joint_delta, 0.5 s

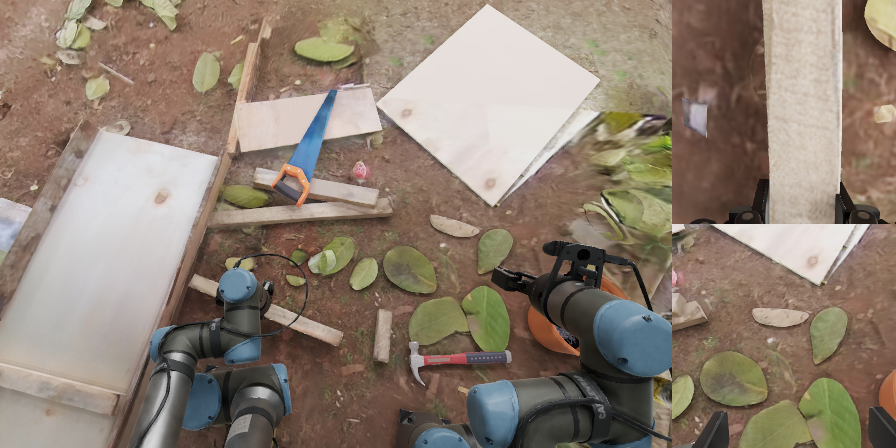R joints -73 -54 -110 -79 84 15, 373 -339 426, 49 2 -87, 0 -100 -2, 88. L joints -71 -61 -153 -57 89 -62, 247 222 56, 0 0 -100, 99 -15 0, 41. Camera 124 -15 1135, 37 8 -93, 20 -98 0

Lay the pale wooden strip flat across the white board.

L500542537423500500460
